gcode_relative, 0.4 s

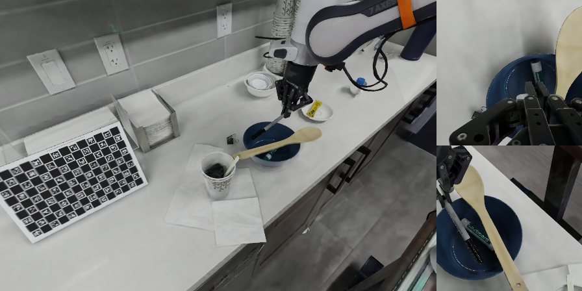R 553 81 135, 1 8 -100, -99 14 1, 8. Camera 233 584 587, 55 -41 -73, -61 -79 -1

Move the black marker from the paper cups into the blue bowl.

G91 G1 X-0.2 Y-0.2 Z-22.1 A-0.1 B0.1 C-0.1 S0.2
